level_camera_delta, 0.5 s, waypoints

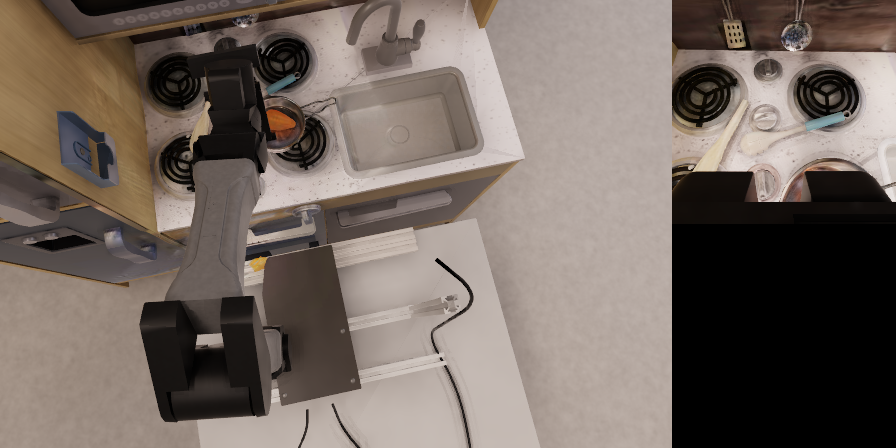R -143 733 325, -14 73 66, 98 0 21, 5. Camera 901, 0 98 22, 100 0 0

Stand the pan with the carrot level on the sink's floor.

R683551553501499498495
